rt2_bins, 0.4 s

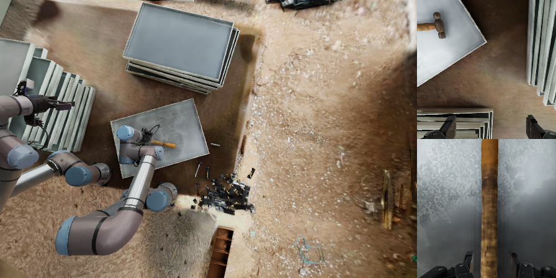R 309 -13 61, 0 0 -100, -100 -7 0, 50. L 376 295 410, 45 -1 -89, 2 100 0, 88. Camera 283 -453 1211, 13 4 -99, 28 -96 0

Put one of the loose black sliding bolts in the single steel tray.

0 126 118 136 128 128 128 110 128 128 128 128 128 128 0
